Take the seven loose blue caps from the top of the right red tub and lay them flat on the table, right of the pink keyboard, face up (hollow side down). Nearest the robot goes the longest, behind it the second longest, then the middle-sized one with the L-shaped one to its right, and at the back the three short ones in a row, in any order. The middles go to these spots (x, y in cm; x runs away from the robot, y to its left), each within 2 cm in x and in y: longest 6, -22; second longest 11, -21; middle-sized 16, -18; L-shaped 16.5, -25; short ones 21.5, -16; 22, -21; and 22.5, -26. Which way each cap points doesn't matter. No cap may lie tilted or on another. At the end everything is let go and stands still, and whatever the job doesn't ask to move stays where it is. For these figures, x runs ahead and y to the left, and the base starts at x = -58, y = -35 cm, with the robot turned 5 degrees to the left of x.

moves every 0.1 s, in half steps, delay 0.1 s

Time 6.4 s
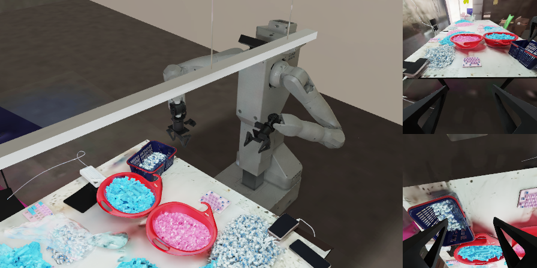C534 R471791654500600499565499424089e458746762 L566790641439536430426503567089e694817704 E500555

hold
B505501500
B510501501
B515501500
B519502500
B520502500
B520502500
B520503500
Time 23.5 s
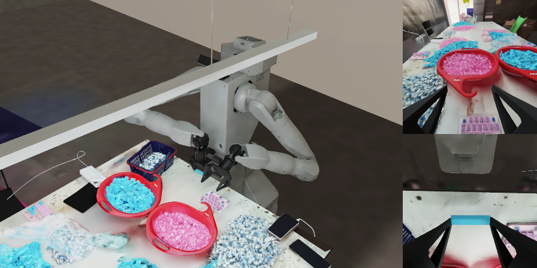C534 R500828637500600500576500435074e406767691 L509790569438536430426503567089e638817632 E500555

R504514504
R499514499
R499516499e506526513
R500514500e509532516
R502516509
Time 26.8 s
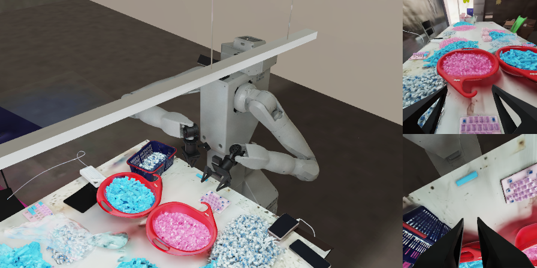C534 R486806626500600499539499408026e402758695 L509790569438536430426503567089e638817632 E500555

R450478472501526499500e483436508
R438470459499530501500
R437468454497528503500
R441478459500528500500
R444488462501528499500e493464507
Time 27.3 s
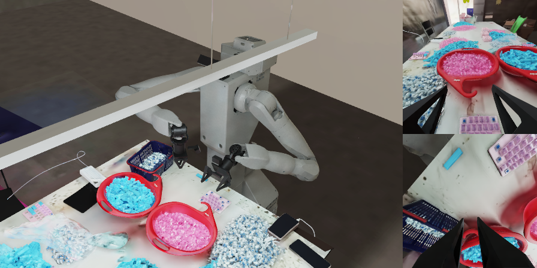C534 R472800617499600499517499401026e399749697 L509790569438536430426503567089e638817632 E500555

R448492466501526499500e494462505
R438486459499526501500
R438486456497528500500
R442496460499528499500
R444500462499528499500
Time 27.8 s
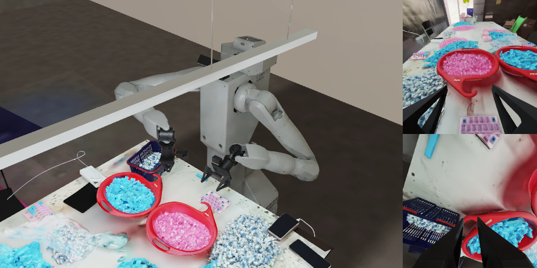C534 R458799608499600501493501400026e398744698 L509790569438536430426503567089e638817632 E500555

R444500462499528499500e500484494
R447500462500526500500e500482492
R444494459500526500500
R444496456500528500500
R448498461500526500500
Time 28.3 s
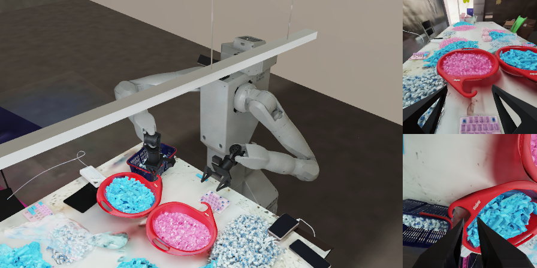C534 R440800598499600500466500406026e398742697 L509790569438536430426503567089e638817632 E500555

R452500459500526497500
R450498456500526497500
R450500459500526500500
R451510461500526500500
R455516462500524500500
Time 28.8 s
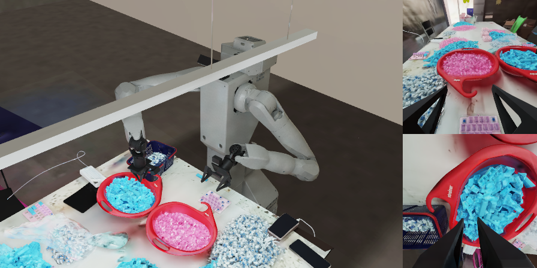C534 R426800589499600500445500416026e400743694 L509790569438536430426503567089e638817632 E500555

R463520466500522497500e511502476
R479514476500514497500
R494518487
R502524493
R506528495
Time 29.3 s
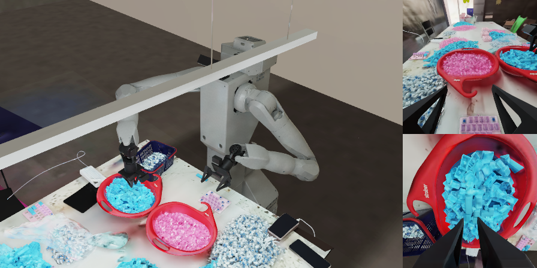C534 R419803584500600500436500423026e401744691 L509790569438536430426503567089e638817632 E500555

R507528496
R507522496
R504512496
R506512497
R507514496
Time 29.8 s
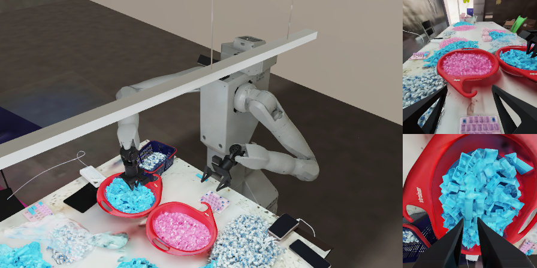C534 R419808584501600500436500423026e401747691 L509790569438536430426503567089e638817632 E500555

R509518498
R509516498
R509510498
R506504497
R504502496
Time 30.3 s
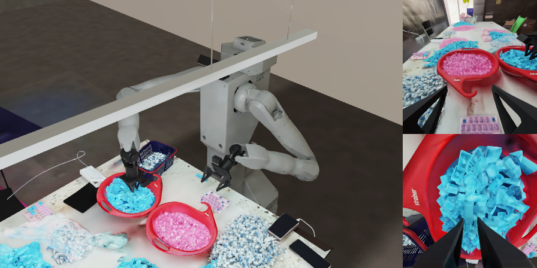C534 R420810584501600500436501423026e402748690 L509790569438536430426503567089e638817632 E500555

R504502496
R506502497
R506500497
R504500499
R504500499
hold
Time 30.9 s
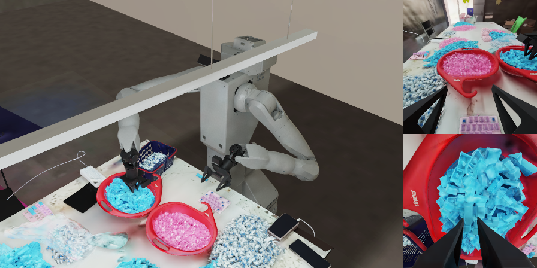C534 R420811584501600500436500423026e402748690 L509790569438536430426503567089e638817632 E500555

hold
R507500502
R511500506
R511500506
R507500505
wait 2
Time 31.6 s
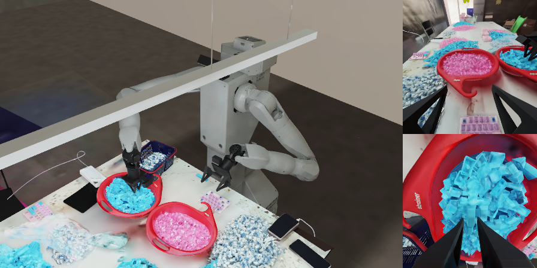C534 R422811584501600500437500422026e402749690 L509790569438536430426503567089e638817632 E500555

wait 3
R500504503499498501500
R500510503
R503512506
R498512504
R497510503
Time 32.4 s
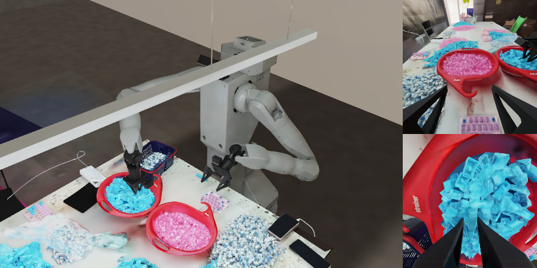C534 R423813584500600499438500422026e402750690 L509790569438536430426503567089e638817632 E500555

R499508501
R499508501
R499504501
hold
Re501512501
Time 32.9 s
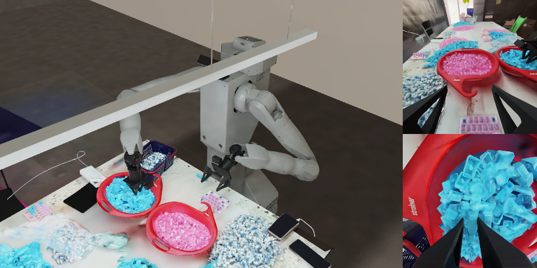C534 R423815584500600499438500422026e402751690 L509790569438536430426503567089e638817632 E500555

Re501512501
R498506504
hold
hold
R499500501500500500483
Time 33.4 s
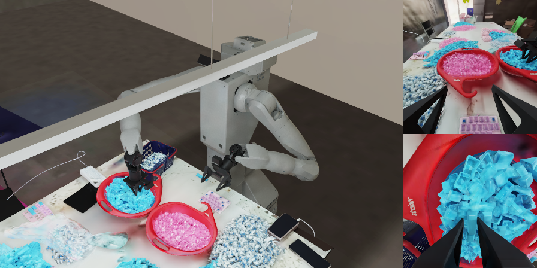C534 R423815584500600499438499422026e402753691 L509790569438536430426503567089e638817632 E500555

R499500501500500500483
R499500501501500501491
R500500500501498501494
R500500500500500500494
R500500500500500500494
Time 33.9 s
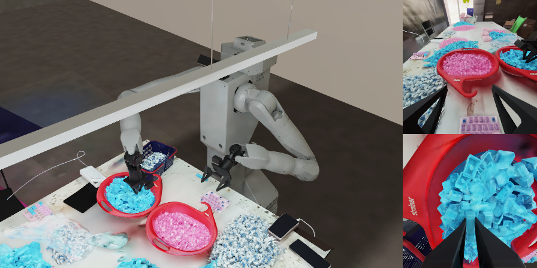C534 R423815584500600499438499422017e402752691 L509790569438536430426503567089e638817632 E500555

R500484500500500500504
R497470500
R497448500
R496430498499500501490
R501432499
R506444497499500501504
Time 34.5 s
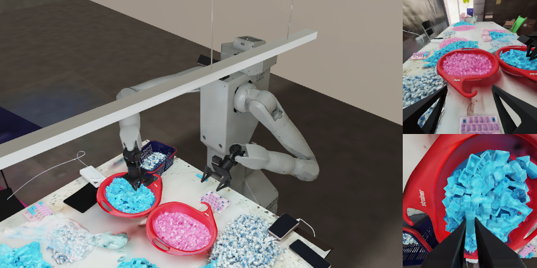C534 R422807585500600500438500421017e402748691 L509790569438536430426503567089e638817632 E500555

R504468499
R501486499
R501494499
R501494499
R501494499
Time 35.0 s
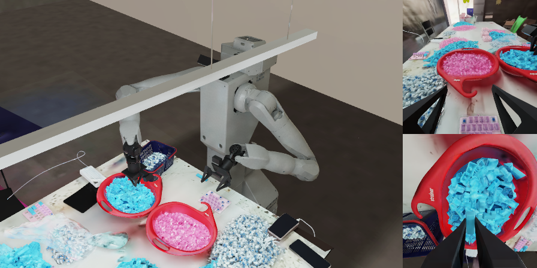C534 R422802585500600499438499422017e401745691 L509790569438536430426503567089e638817632 E500555

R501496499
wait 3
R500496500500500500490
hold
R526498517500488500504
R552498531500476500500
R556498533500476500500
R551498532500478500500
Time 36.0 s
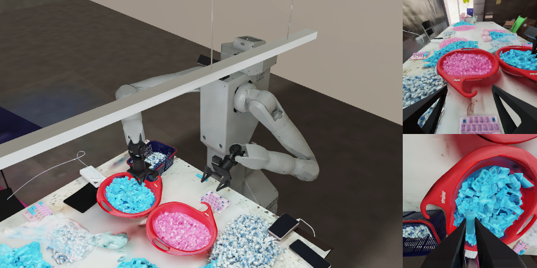C534 R432803589500600500448500415017e400745693 L509790569438536430426503567089e638817632 E500555

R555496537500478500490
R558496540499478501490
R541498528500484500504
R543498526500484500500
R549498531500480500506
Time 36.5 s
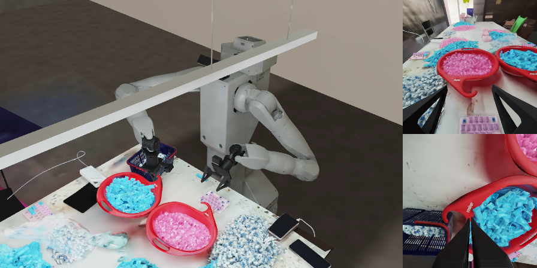C534 R443802596501600500460500408005e399745695 L509790569438536430426503567089e638817632 E500555

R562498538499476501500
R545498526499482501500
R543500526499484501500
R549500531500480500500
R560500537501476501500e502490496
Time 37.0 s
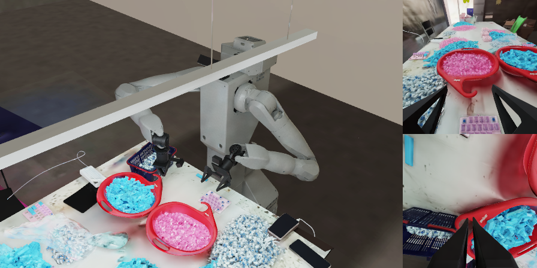C534 R456803604501600500477500403008e399745696 L509790569438536430426503567089e638817632 E500555

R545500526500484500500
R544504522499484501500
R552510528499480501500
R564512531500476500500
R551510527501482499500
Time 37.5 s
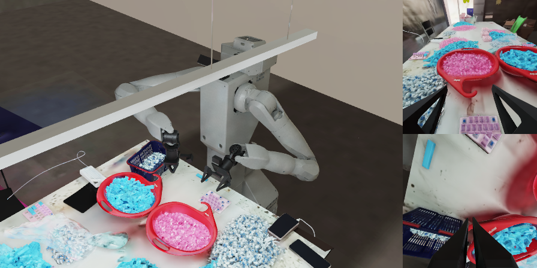C534 R466804612500600500490500401008e399745696 L509790569438536430426503567089e638817632 E500555

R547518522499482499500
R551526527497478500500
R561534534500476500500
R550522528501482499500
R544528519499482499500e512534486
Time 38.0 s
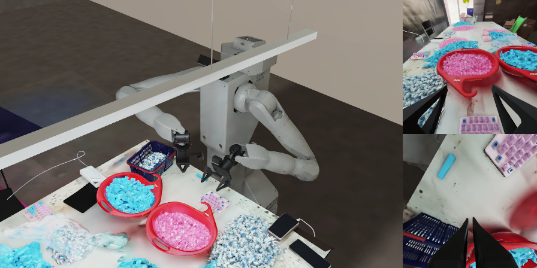C534 R480811620500600502508502400008e401749693 L509790569438536430426503567089e638817632 E500555

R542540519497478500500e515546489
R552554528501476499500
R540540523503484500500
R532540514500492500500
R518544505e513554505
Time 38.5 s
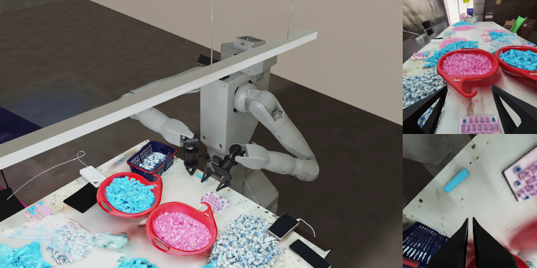C534 R489821625499600501522501403008e404758691 L509790569438536430426503567089e638817632 E500555

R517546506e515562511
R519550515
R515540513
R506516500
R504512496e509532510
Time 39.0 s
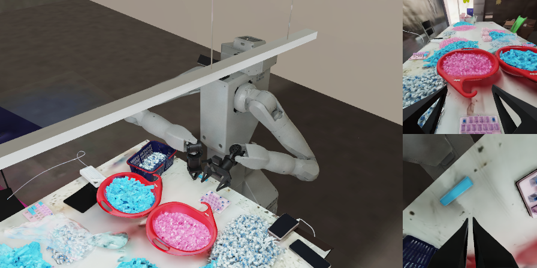C534 R492831627500600502522502403008e406767692 L509790569438536430426503567089e638817632 E500555

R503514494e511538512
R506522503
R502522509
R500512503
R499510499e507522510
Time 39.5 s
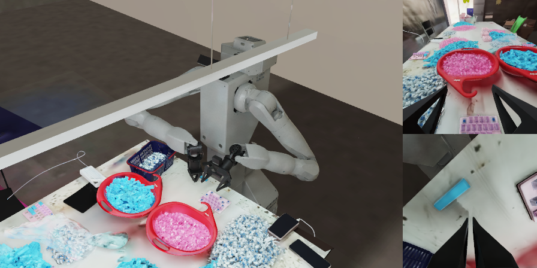C534 R492833626500600501522501402008e408772693 L509790569438536430426503567089e638817632 E500555

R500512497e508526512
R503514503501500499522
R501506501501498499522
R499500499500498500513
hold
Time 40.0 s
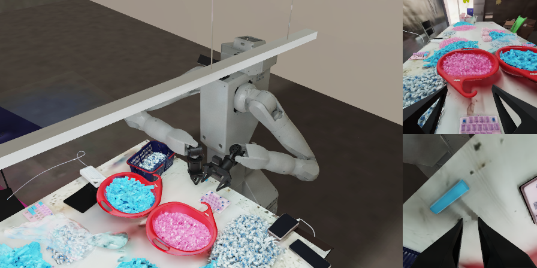C534 R493835626500600500523500403029e409775694 L509790569438536430426503567089e638817632 E500555

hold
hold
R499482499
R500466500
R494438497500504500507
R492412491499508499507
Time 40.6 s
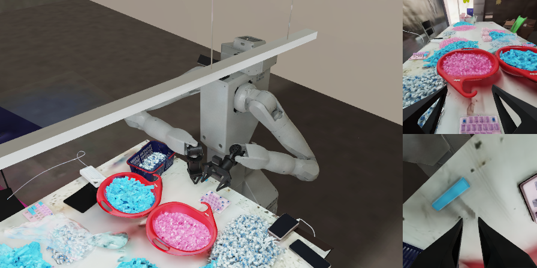C534 R492831626500600501522501403032e408772693 L509790569438536430426503567089e638817632 E500555

R475398482497514500500
R462396475499518501500
R444404467499520501500e472410499
R434412460499520501500e470402503
R415416448497520503500e473406509
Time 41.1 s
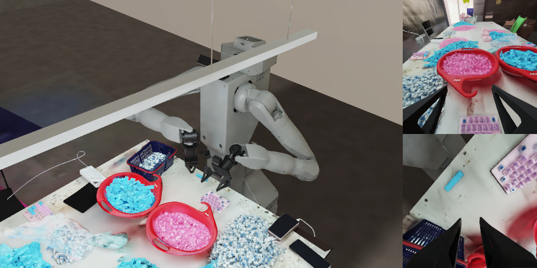C534 R486809622501600501511501401036e404761692 L509790569438536430426503567089e638817632 E500555

R404424441497522503500
R415448448499518501500
R428470460500516500500e488446511
R438478464500514500500e490444507
R431478460500514503500
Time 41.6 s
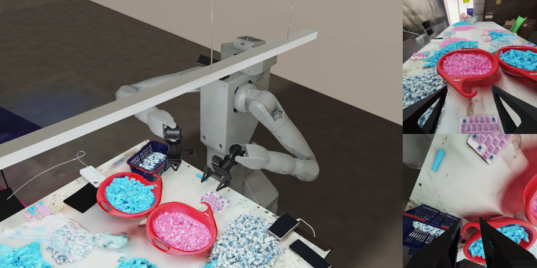C534 R467798610501600501495501400036e400746694 L509790569438536430426503567089e638817632 E500555

R430476455499512501500
R431488457499514501500
R435496464500514500500e499478501
R434496463500514497500e499476499
R430492458499512499500
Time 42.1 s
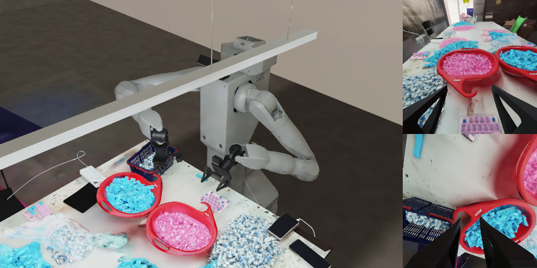C534 R450796600500600502483502401036e399740694 L509790569438536430426503567089e638817632 E500555

R456492472499508501500
R463504474499506501500
R459512472500504500500
R452516468500506500500
R467512476
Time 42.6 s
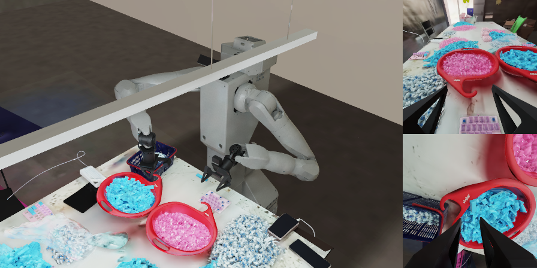C534 R438796593500600501477500403036e399739694 L509790569438536430426503567089e638817632 E500555

R489520488
R502528496
R503532497
R501528499
R500520497
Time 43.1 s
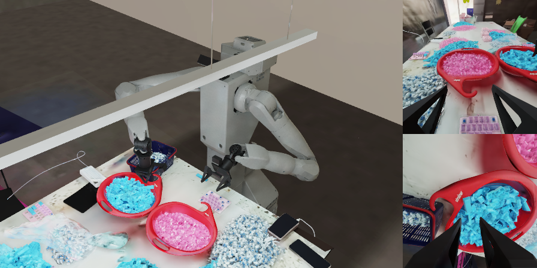C534 R435801591500600501475501403036e400742693 L509790569438536430426503567089e638817632 E500555

R500510497
R500510497
R501512499
R501516499
R501516499
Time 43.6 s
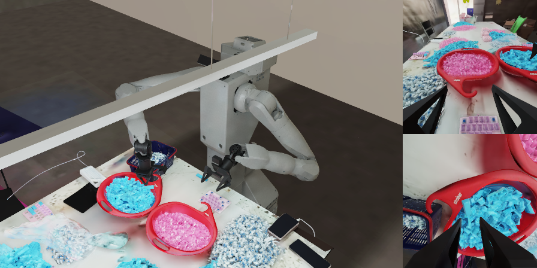C534 R434804591500600500475501403036e400743693 L509790569438536430426503567089e638817632 E500555

R501510499
R501504499
hold
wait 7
R497498500506496489496
R496500498514492479500
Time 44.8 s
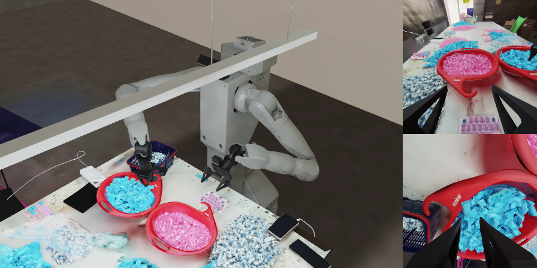C534 R434806590501600501478501403035e401745692 L509790569438536430426503567089e638817632 E500555

R494502500518492475500
R494500497517492477500
R497498497518492475500
R497498497518492475500
R497500497518492475500
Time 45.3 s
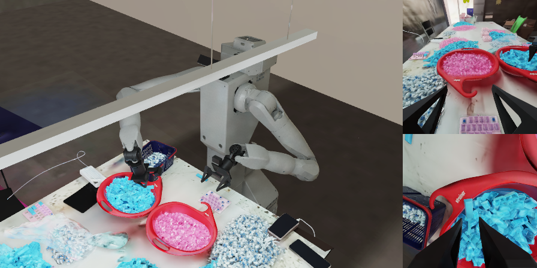C534 R433807591520597517487519403032e403747688 L509790569438536430426503567089e638817632 E500555

R497500497518492475500e516496467
R501504499511496485500e510488478
R503504500
R506504503
R504506502
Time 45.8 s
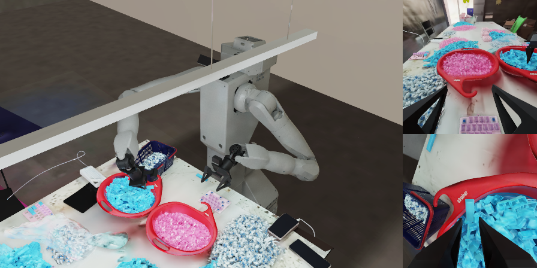C534 R433810591531591527495530405032e405748683 L509790569438536430426503567089e638817632 E500555

R503504503
hold
hold
hold
hold
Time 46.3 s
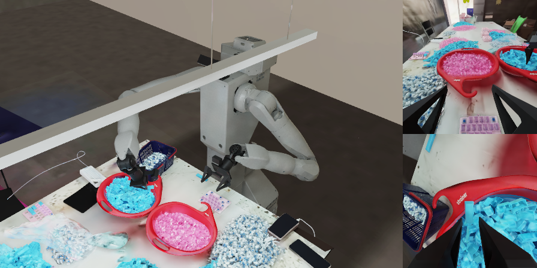C534 R433810591531591527495530405032e405748683 L509790569438536430426503567089e638817632 E500555

R503504506
R505512509
R507514510
R502514509
R500510506
R498508504
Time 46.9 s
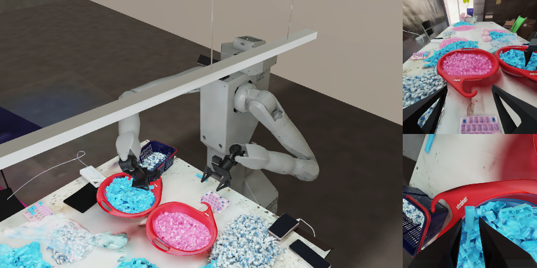C534 R435812592532591526495529405032e405750684 L509790569438536430426503567089e638817632 E500555

R498504504
R498504504
R497502503501500501477
R496500501501500501477
R496498501500500500489
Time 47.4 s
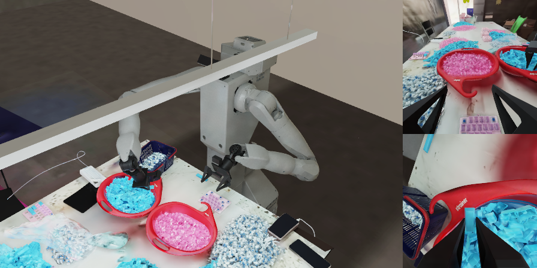C534 R435814592531591526495529404019e405750684 L509790569438536430426503567089e638817632 E500555

R500498503500500500494
R500498503500500500494
R500496503500500500494
R494482500
R492468497
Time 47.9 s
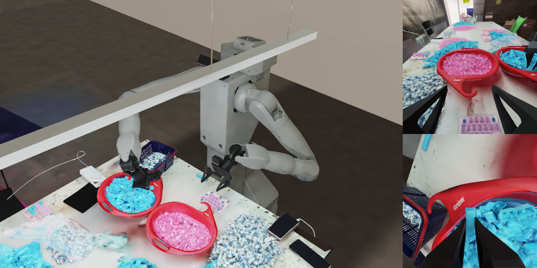C534 R436814592531592526495529404017e405749685 L509790569438536430426503567089e638817632 E500555

R493450498494502508490
R493432498486504518490
R496434501479502524504
R494444503476504527500
R497468506486502518500
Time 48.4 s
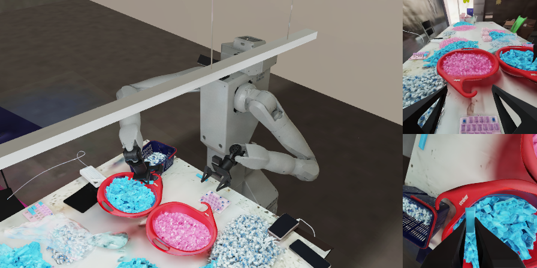C534 R435803592520597517490519402017e402743688 L509790569438536430426503567089e638817632 E500555

R497486506497500506500
R493498501500500500490
R496500501
R497500503501500501504
hold
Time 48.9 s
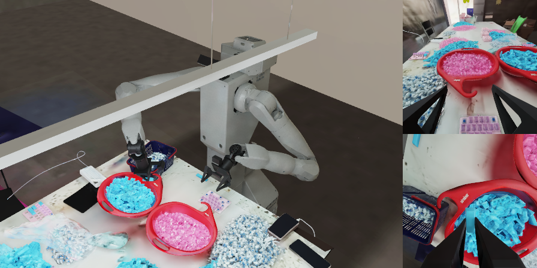C534 R436800592515598512489514402017e401740690 L509790569438536430426503567089e638817632 E500555

hold
hold
R497496500
R497496500500500500490
hold
R525498515499498501504
